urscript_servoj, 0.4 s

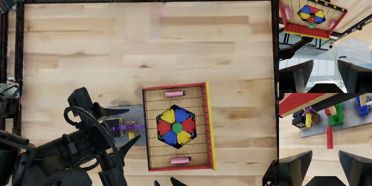R joints 43 139 123 -82 45 -37, -213 -52 114, 58 40 -70, 6 -89 -46, 50. L joints -16 92 102 -52 -31 -27, -33 33 364, 32 -76 -56, 91 41 -4, 50. Camera 3 -4 870, 5 3 -100, 0 -100 -3
servoj([0.7533, 2.4262, 2.1447, -1.4399, 0.7865, -0.6534]) # right
rq_move(96) # right
servoj([-0.2868, 1.6079, 1.7830, -0.9083, -0.5475, -0.4755]) # left
rq_move(96) # left

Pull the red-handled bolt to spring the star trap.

servoj([0.7779, 2.3638, 2.1211, -1.4297, 0.7804, -0.6381]) # right
rq_move(95) # right
rq_move(94) # left
